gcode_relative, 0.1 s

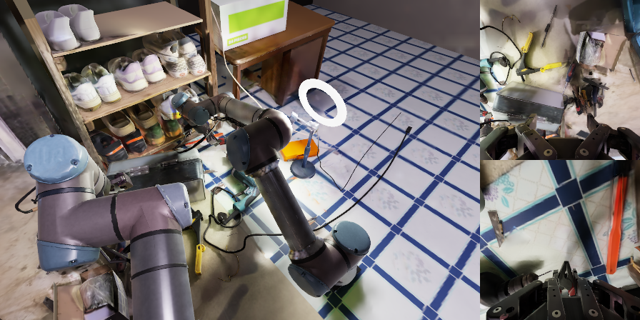R 764 -189 68, -15 -43 -89, 95 -30 -1, 27. L 378 320 414, 46 0 -89, 0 100 0, 87. Camera -133 232 961, 58 -37 -72, -54 -84 0

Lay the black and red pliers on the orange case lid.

T1 G91 G1 X0.1 Y-0.3 Z-0.3 A0.0 B0.0 C0.0 S0.4
T2 G91 G1 X0.0 Y0.0 Z0.0 A0.0 B0.0 C0.0 S87.3
